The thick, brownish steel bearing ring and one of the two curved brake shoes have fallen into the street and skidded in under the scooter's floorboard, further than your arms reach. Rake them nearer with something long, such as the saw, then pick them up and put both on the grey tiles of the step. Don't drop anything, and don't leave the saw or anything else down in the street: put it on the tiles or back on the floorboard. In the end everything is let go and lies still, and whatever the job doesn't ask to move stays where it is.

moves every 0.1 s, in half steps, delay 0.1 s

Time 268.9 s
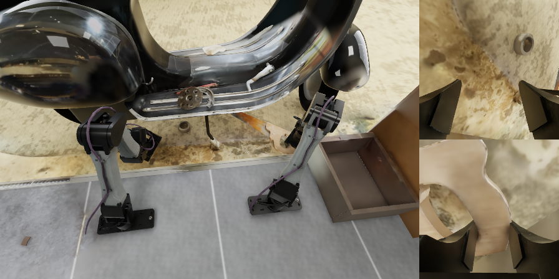C556 R612741393522595524573501432044 L430721391492569572549440563087

R585432558523546478490
R581438563527552476490
R576448559529554477490
R576454559531556474490
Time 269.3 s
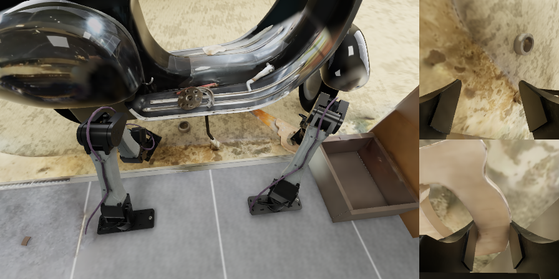C556 R621738396532592523560499420044 L430721391492569572549440563087

R572464558531554474490
R568474554530554476490
R560490547527552479490
R553504537525550482490
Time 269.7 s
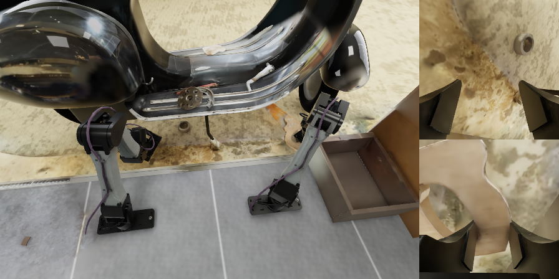C556 R626737399541589521542502409044 L430721391492569572549440563087

R547510535519542482490
R544506535516534482490
R546496542516526479490
R545488546516522479490
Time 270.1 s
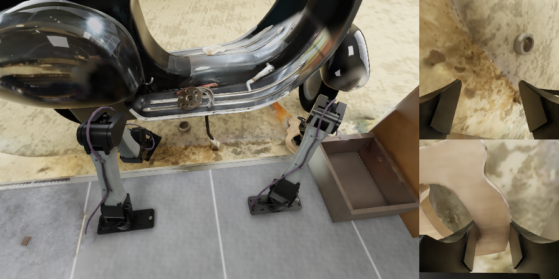C556 R626744397544589514528502404044 L430721391492569572549440563087

R545484549516520479490
R543484548516518479490
R542486543516518479490
R539488541513516480490
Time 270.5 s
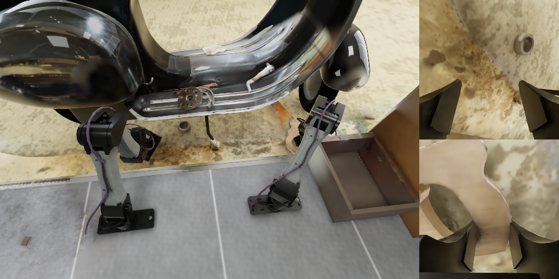C556 R628747397545588512523501403044 L430721391492569572549440563087

R540484542513516480490
R540476545515514478490
R539470544516512479490
R537470545516510479490
